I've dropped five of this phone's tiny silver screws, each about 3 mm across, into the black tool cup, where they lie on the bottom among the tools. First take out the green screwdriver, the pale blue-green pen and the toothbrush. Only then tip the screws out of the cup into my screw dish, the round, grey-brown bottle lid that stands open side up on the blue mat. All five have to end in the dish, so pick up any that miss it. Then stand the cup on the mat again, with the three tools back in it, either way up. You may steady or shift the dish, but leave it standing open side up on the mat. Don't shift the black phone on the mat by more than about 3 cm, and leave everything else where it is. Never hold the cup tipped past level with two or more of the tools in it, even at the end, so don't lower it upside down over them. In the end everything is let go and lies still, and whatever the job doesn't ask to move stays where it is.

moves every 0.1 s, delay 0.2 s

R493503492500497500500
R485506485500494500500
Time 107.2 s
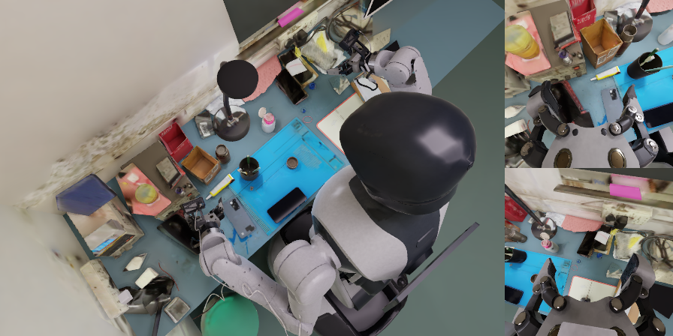C575 R576744421434558549559500580121e660758346 L457774291467559574592501540121e539761204

R478509477500490501500e514492499
R476509474500489501500e517489500
R478513473500489499500
R486508483500493499500
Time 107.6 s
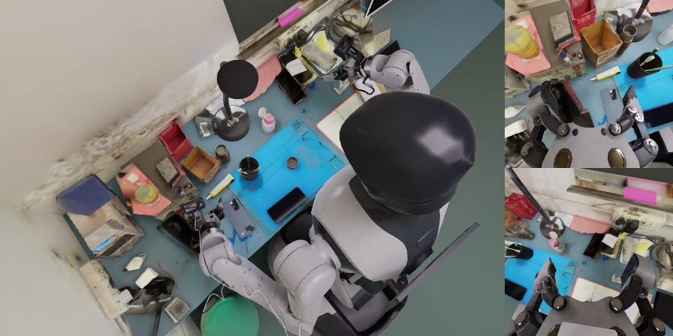C575 R569745415429556542551501586121e662757346 L457774291467559574592501540121e539761204

R485507483499493500500
R479508477500491501500e505495503
R475509473500489501500e504495504
R486508483500493499500
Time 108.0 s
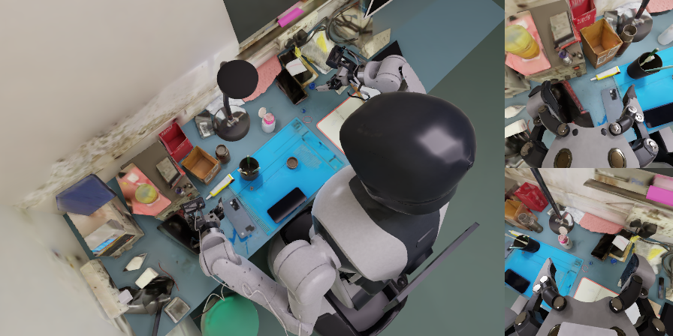C575 R562749407424556533541501591121e664756346 L457774291467559574592501540121e539761204

R485506484500493500500
R480507478500491500500
R476510474500490500500
R485505484500494501500
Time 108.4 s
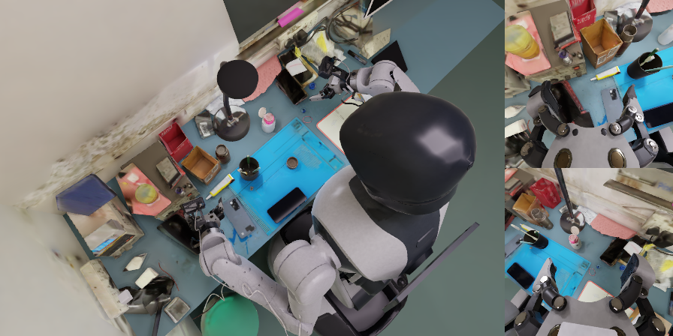C575 R554752398421556524529501596121e664755347 L457774291467559574592501540121e539761204

R485505484500493501500
R479508478500490501500
R475510474500489501500
R485506485500494500500
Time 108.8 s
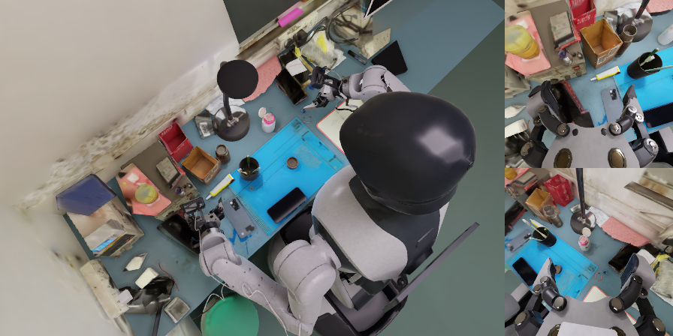C575 R547755390418555514518501598121e661756348 L457774291467559574592501540121e539761204

R485505484500494500500
R479507479500491501500
R475509473499489501500
R485506485500494500500
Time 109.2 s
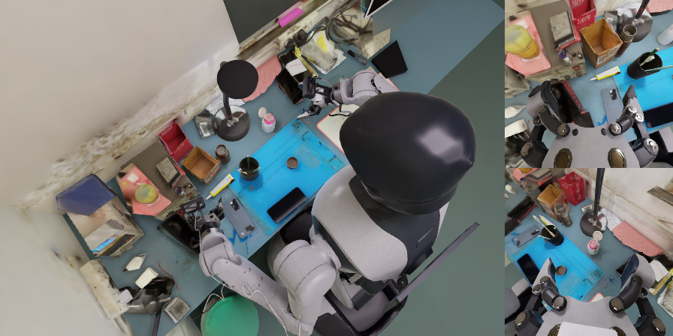C575 R539758382417555505506501600121e657758349 L457774291467559574592501540121e539761204

R484505484500493501500
R479507478500491501500
R475509474500489501500
R484505484500493501500
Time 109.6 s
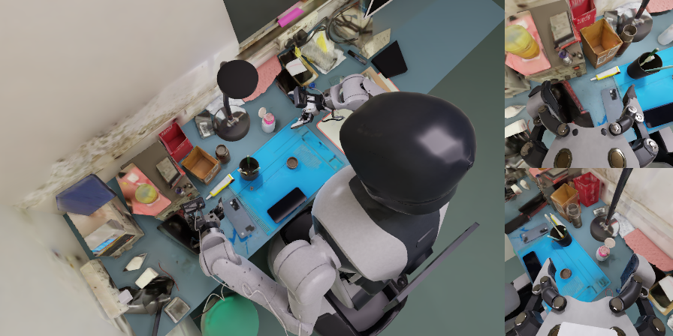C575 R531761374416554495494501600121e652759350 L457774291467559574592501540121e539761204

R484505485499494500500
R479507478500491500500
R475509473500489501500
R484505484500494501500
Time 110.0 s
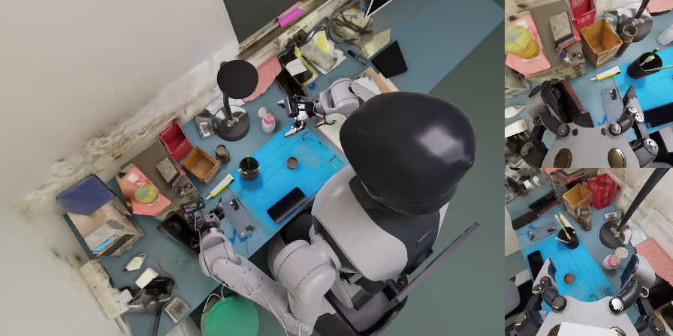C575 R524764366417554484482501598121e646761351 L457774291467559574592501540121e539761204

R484505484500494501500
R479507478500491501500
R475509473499489500500
R484505484500493500500
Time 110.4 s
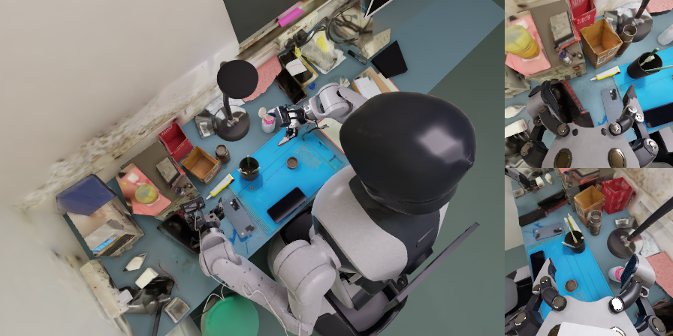C575 R516767357419553475471501596121e638762351 L457774291467559574592501540121e539761204

R484504484500493501500
R480507479500491501500
R475509473500489501500
R484505483500494501500
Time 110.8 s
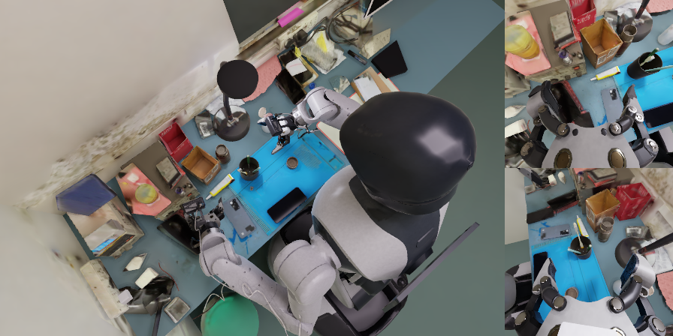C575 R509770349422553465459501591121e630763352 L457774291467559574592501540121e539761204

R485504485499494500500
R484506483500493500500
R483505481500493501500
R486504484500494501500
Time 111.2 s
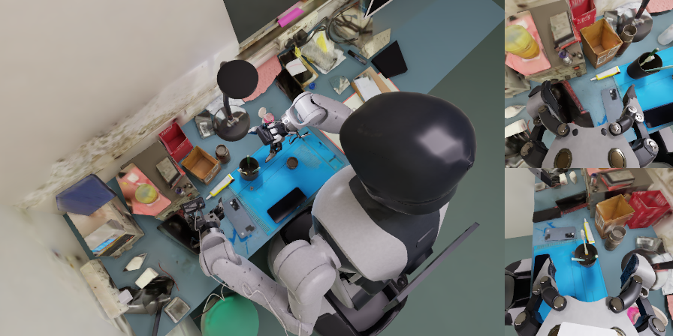C575 R501773341427552457450500586121e622763351 L457774291467559574592501540121e539761204

R488504488500495500500
R493502493e494493509
R494501495500498500500e497493510
R496503497501497500500
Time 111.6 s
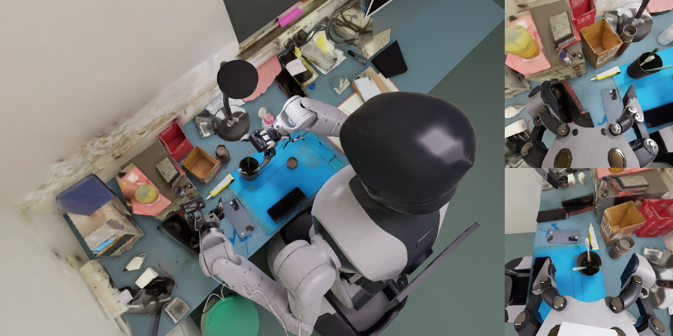C575 R496775335430551451443500582121e616762351 L457774291467559574592501540121e539761204

R495503495
R495502494500498500500
R496501494e496494507
R496501495500498500500e497493509
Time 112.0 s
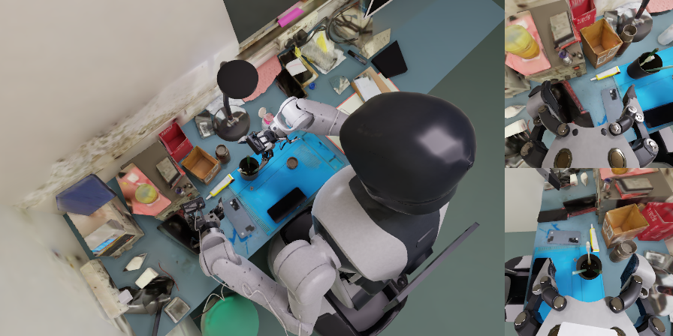C575 R494776334431552449440500580121e615760353 L457774291467559574592501540121e539761204

R497503498
R497502498500498500500
R498500498
hold
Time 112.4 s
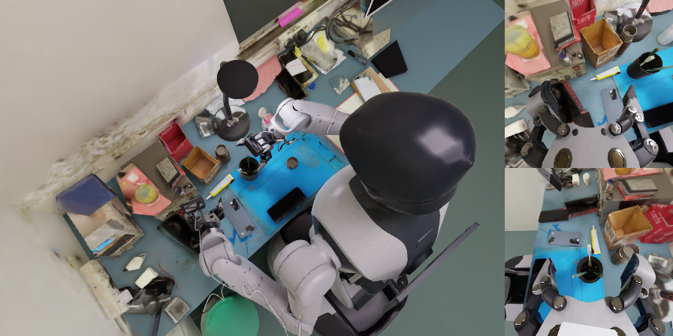C575 R493776332432552447439500579121e613759355 L457774291467559574592501540121e539761204

hold
hold
R496507495498500502460
R491514491497500504460
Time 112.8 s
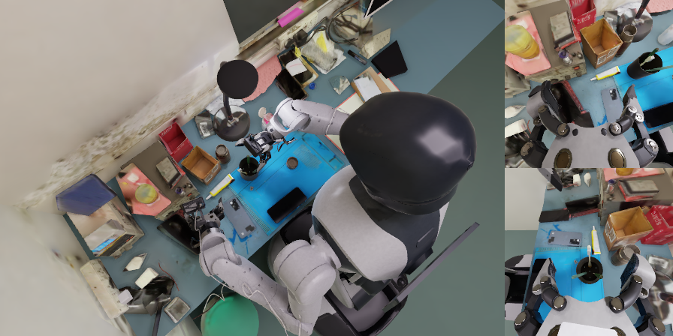C575 R492776332433552447438500578121e613759355 L457774291467559574592501540121e539761204

R492521490497500503460
R494519491498500502460e499501499
R496516493498500501466e500498504
R497515498499500501481
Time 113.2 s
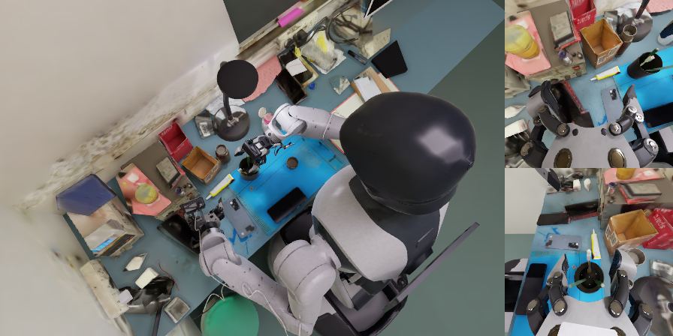C575 R489781329430546445438499578071e612760352 L457774291467559574592501540121e539761204

R497512500500500501494
R498509497
R499505497
R500505499e501494509
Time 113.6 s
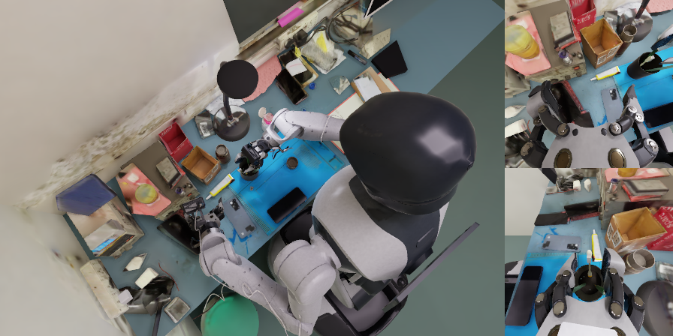C575 R488786327429544445438499578045e612760353 L457774291467559574592501540121e539761204

R500507500e502493511
R501509503
R501508502
R500506502
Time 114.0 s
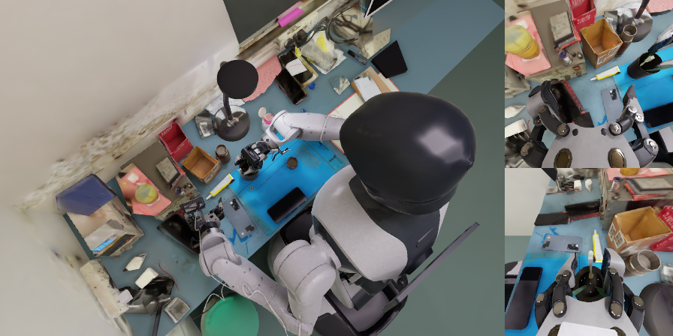C575 R487788326429543444437499578045e611759354 L457774291467559574592501540121e539761204

R500504501
R501502500e501497504
Re501497504
R500501502
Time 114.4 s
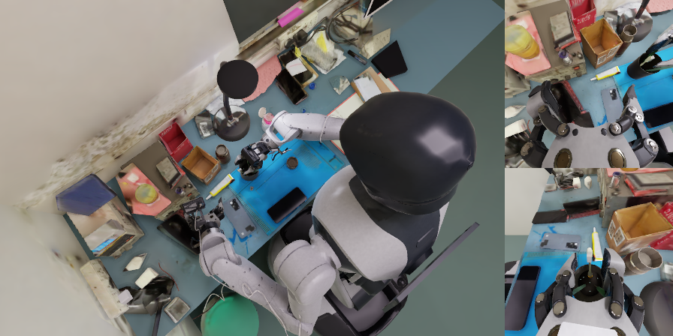C575 R487789327429544444438499578045e611759354 L457774291467559574592501540121e539761204

hold
hold
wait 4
R501500500499500500460
R500500500499500500460
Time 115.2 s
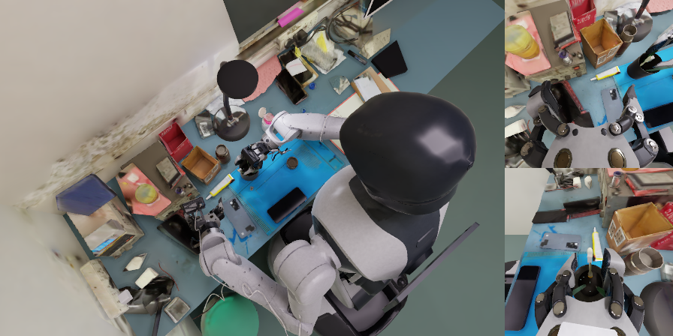C575 R487790327429544444438499578045e611758355 L457774291467559574592501540121e539761204

R500501500500500500469
R500500499500500500489
R500500499500500500493
R500500499500500500493
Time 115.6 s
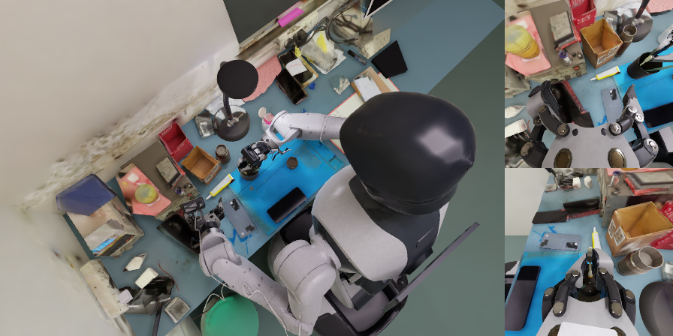C575 R487790327429544444438499578007e611758355 L457774291467559574592501540121e539761204

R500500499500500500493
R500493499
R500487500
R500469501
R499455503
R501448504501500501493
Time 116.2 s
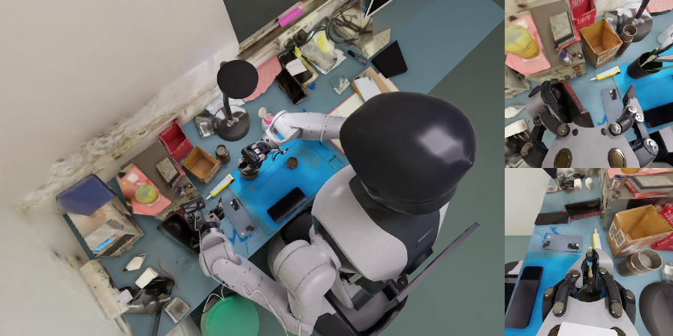C575 R488786326430544444438500578007e612757356 L457774291467559574592501540121e539761204

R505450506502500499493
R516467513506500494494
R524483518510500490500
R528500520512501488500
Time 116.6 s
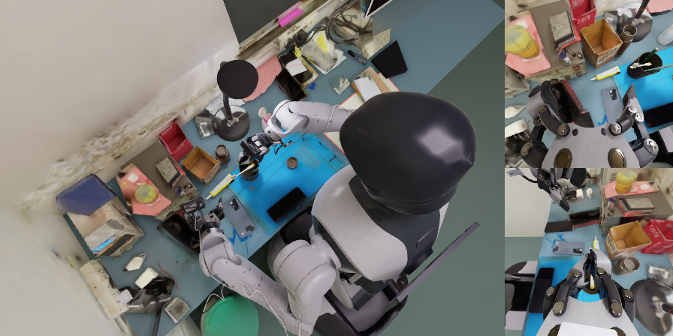C575 R490768327432547445438501578000e612753361 L457774291467559574592501540121e539761204

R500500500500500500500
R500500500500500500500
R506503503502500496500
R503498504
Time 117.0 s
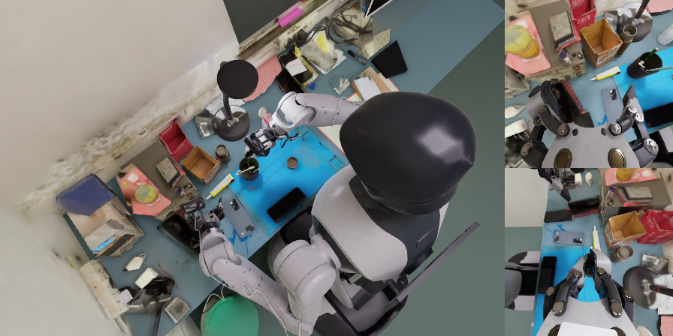C575 R495767331436557449438500578000e613749365 L457774291467559574592501540121e539761204

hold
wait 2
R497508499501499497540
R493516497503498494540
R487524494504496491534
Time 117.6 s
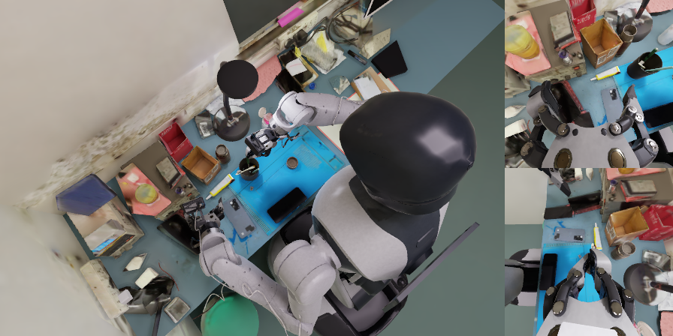C575 R496767332438560450438501578005e612749366 L457774291467559574592501540121e539761204

R484529493504495490515
R485526493503496490500
R486527492503496490500
R485526492503496491500
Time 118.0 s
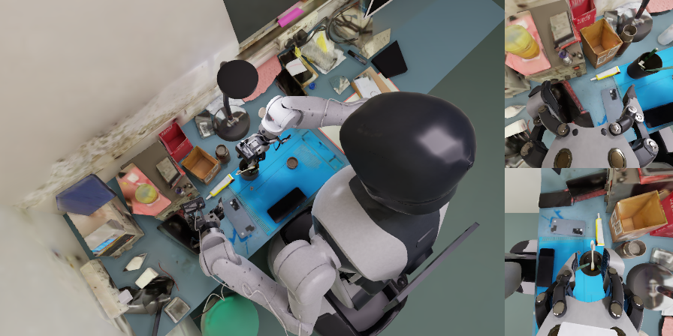C575 R492778330449570451434505575043e603746364 L457774291467559574592501540121e539761204

R487524493503496492500
R492513496502498495500
R495511496
R496513496501499499500
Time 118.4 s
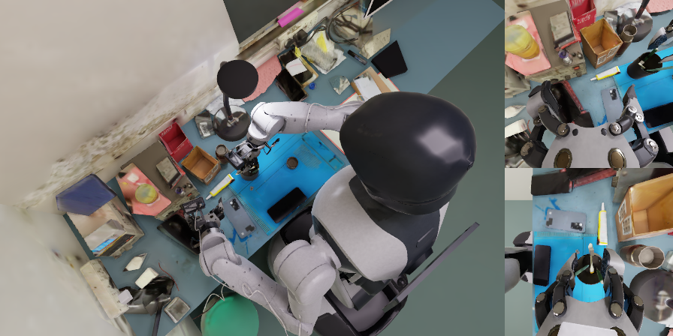C575 R487788328460578451431510572043e592744360 L457774291467559574592501540121e539761204

R497514495
R497511496
R498509496500500499500
R499507497
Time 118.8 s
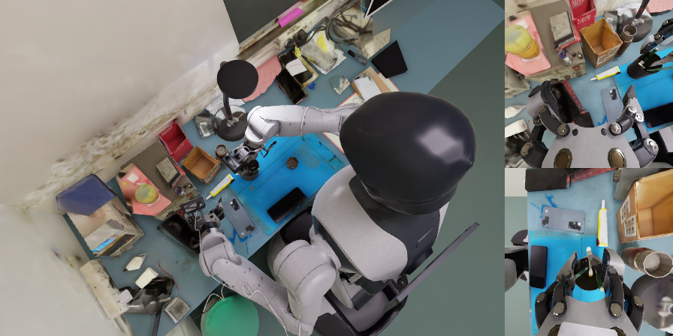C575 R486793326462579452431510571043e590743357 L457774291467559574592501540121e539761204

R499505497
R499506498
R500507498
R500507497e498497501
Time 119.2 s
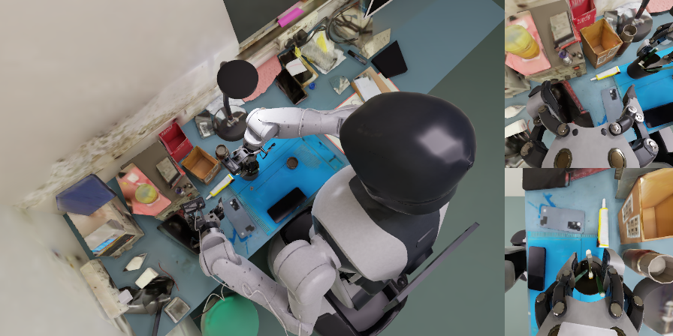C575 R485795326462579452431510572043e589744356 L457774291467559574592501540121e539761204

R500505498e498495502
R500503502
R499501502
hold
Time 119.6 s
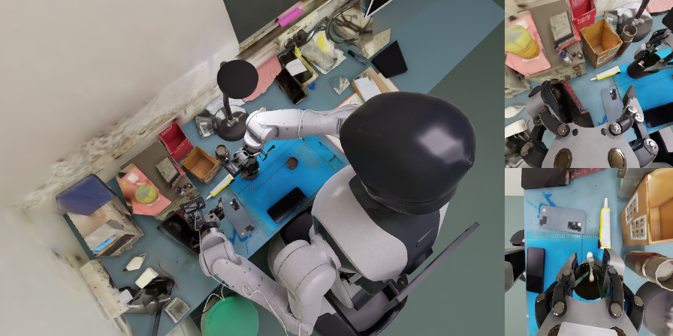C575 R485797324463579452430511571043e588743356 L457774291467559574592501540121e539761204

hold
hold
R499501499500500500460
R499502499500500500460
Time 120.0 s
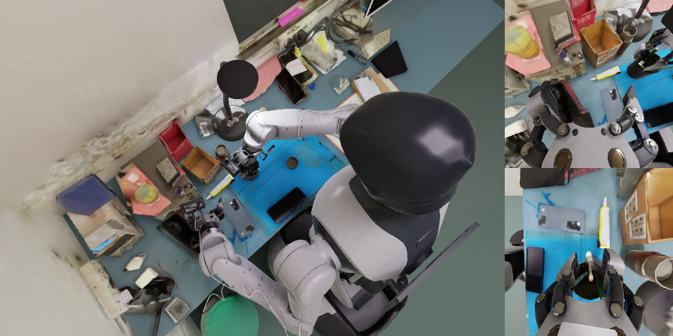C575 R485797325463579452431511571043e588743356 L457774291467559574592501540121e539761204

R499502499500500500470
R500501499500500499489
R499494499500500499490
R498487498500500500490
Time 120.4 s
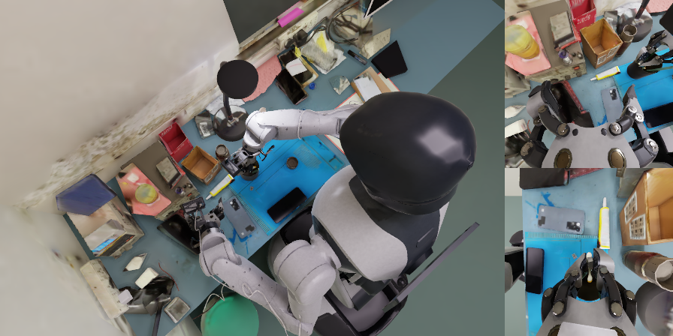C575 R485798325463579452431511571011e588743356 L457774291467559574592501540121e539761204

R497469498
R497455498
R500449500502500500490
R506451500503501499490
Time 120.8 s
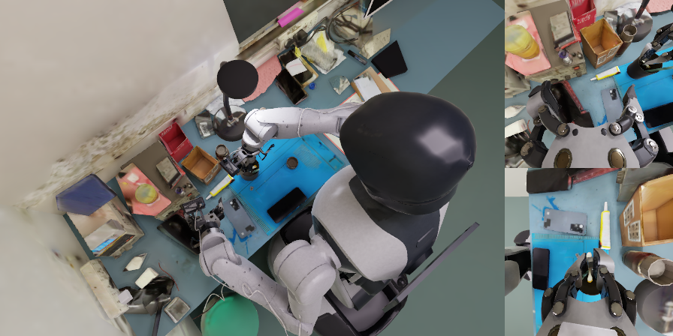C575 R484790324464580452431512572011e587741357 L457774291467559574592501540121e539761204

R519471498506503495490
R530490497510505491490
R533507495510505489490e509486516
R531515494509505490490e507483516
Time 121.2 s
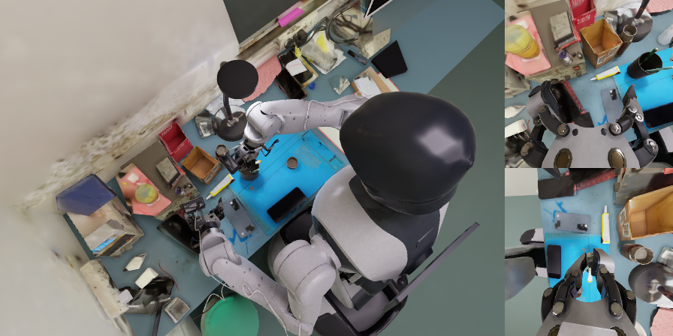C575 R490776323467585459435511575011e588736362 L457774291467559574592501540121e539761204

R526516501509504492490
R524518498508503493490
R525523497508503492490
R526525496507503492490e501488507
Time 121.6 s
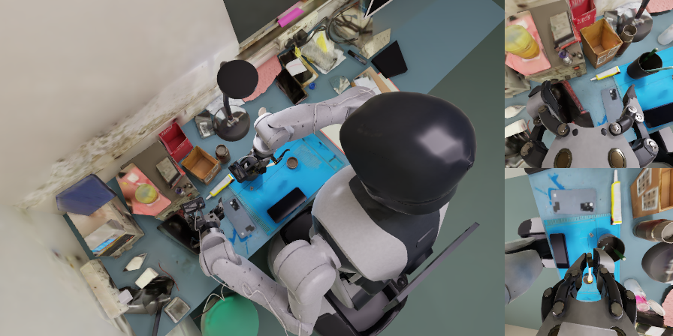C575 R501781322477593472443510582011e590732366 L457774291467559574592501540121e539761204

R525526496507504492490e499485508
R524527501509503492490
R524527498507503492490
R523527495506503493490
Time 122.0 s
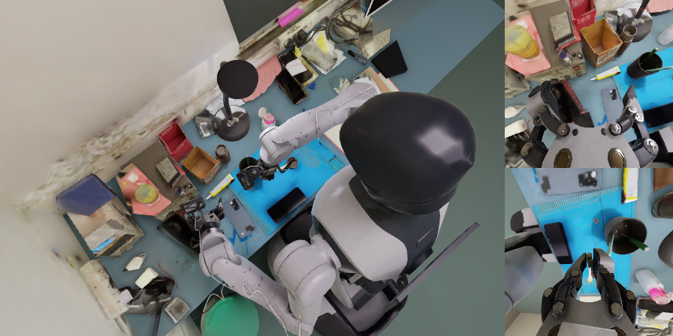C575 R511791321486598484449507586011e590729368 L457774291467559574592501540121e539761204

R523529495506503493490e493492499
R523530495506503493490e490489498
R520529500508502493490
R519527497506502493490
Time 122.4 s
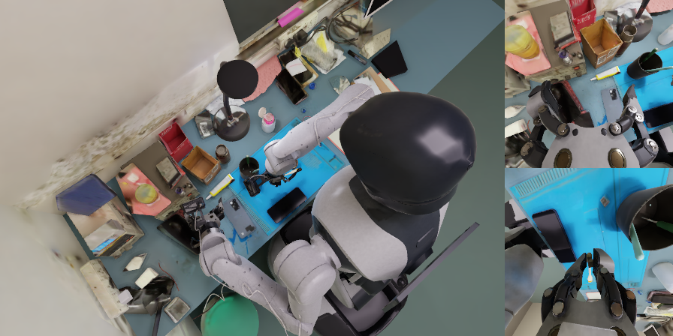C575 R521803319496600493455505589011e589730367 L457774291467559574592501540121e539761204

R516524496505502495490
R512519497503502496490e490492496
R508516498502501497490e489488497
R503513504503500499490
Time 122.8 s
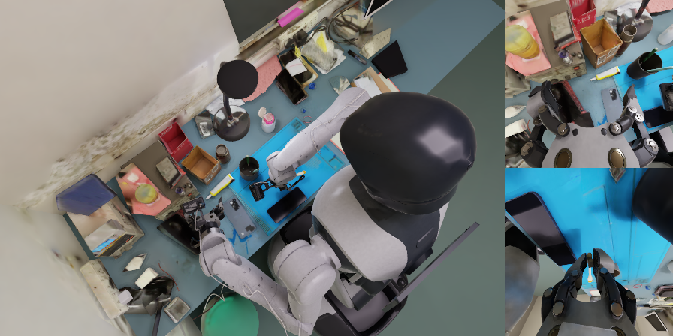C575 R528813318505600500459501591011e586730364 L457774291467559574592501540121e539761204

R504512500502500499490
R504510499
R503508498501500499490e493494497
R502507500e492491497
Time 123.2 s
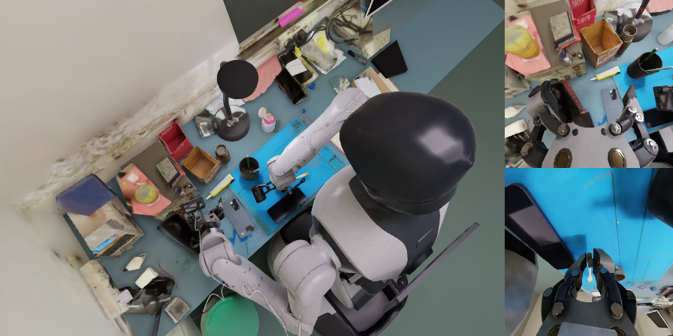C575 R530818318507600503460500591011e583728363 L457774291467559574592501540121e539761204

R500504502
R500504501
R500505500
R500506499
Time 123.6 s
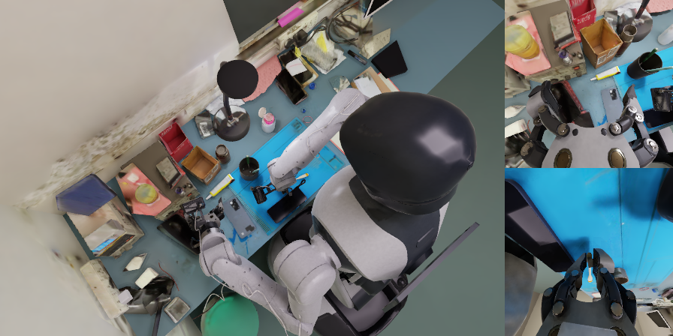C575 R531821318507600504460499592011e582726362 L457774291467559574592501540121e539761204

R500505499e495495498
R500502499e495494499
hold
hold
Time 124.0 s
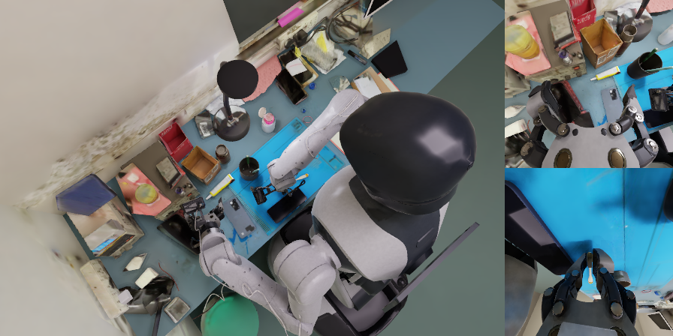C575 R531822318508600504460500592009e581726362 L457774291467559574592501540121e539761204

hold
hold
R500500500500501500528
R500499500500501500528
R500496500500500500521
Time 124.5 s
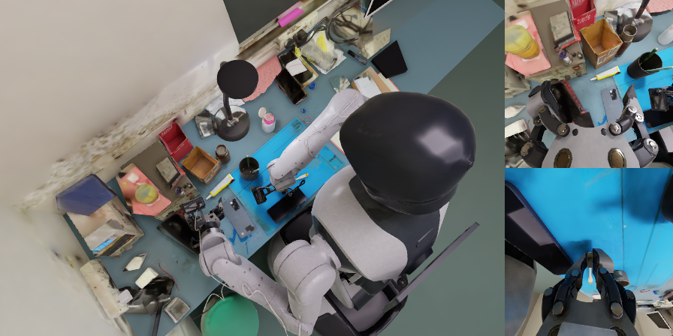C575 R531822318507600504460499592011e581725362 L457774291467559574592501540121e539761204

R500493500500500500505
R498480501498499502500
R495469503496499505500e508479516
R489462507494498511500e519476524
